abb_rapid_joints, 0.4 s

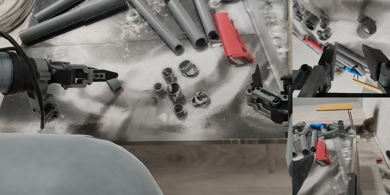R joints -102 72 31 127 16 -12 2, 416 -213 116, 95 14 -29, 14 -99 -3, 101. L joints -6 -21 75 -116 78 -12 14, 437 106 63, 45 -56 -69, 42 82 -39, 38. Camera -3 -199 699, 50 29 -82, 15 -96 -25
T_ROB_R: MoveAbsJ [-101.7,71.8,30.8,127.3,16.2,-12.3,1.7], vmax, fine, tool0;
T_ROB_R: g_MoveTo 101.4;
T_ROB_L: MoveAbsJ [-6.3,-21.3,74.7,-116.3,78.4,-12.4,13.6], vmax, fine, tool0;
T_ROB_L: g_MoveTo 37.8;

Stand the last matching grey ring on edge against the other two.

T_ROB_L: MoveAbsJ [0.0,-25.8,65.4,-110.4,40.3,-9.5,17.3], vmax, fine, tool0;
T_ROB_L: g_MoveTo 38.5;
